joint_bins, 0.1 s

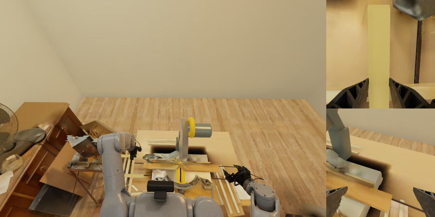R joints 14 57 -8 -127 53 33 49, 249 -419 299, 76 25 -60, 33 -94 2, 78. L joints -30 -79 92 -91 -82 -6 -30, 407 245 80, -1 -9 -100, -100 -1 1, 23. Camera -80 -26 1239, 66 4 -75, 3 -100 -2

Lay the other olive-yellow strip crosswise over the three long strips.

128 128 128 128 128 128 128 255 128 128 128 127 128 128 130 119
